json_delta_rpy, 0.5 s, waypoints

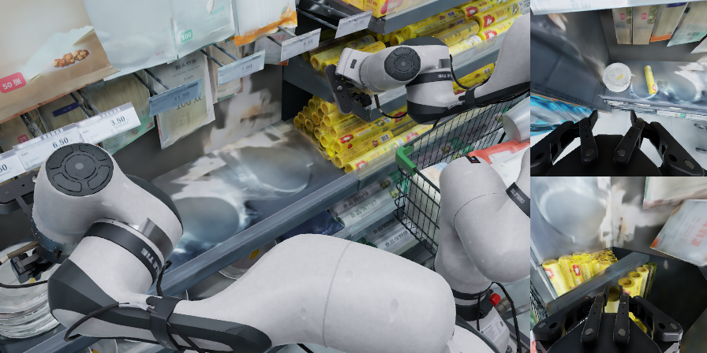R 545 -513 274, 70 -32 -63, 66 -3 75, 25. L 365 326 365, 49 12 -86, 9 -99 -9, 71. Camera -264 384 1052, 58 -45 -68, -61 -79 0

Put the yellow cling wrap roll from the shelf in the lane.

{"right": {"position": {"x": 1.6, "y": 11.0, "z": -0.6}, "rotation": {"roll": -0.1, "pitch": 0.6, "yaw": 0.9}}, "left": {"position": {"x": 2.3, "y": -0.8, "z": -0.3}, "rotation": {"roll": 0.3, "pitch": 0.2, "yaw": 0.0}, "grip": 0.81}}
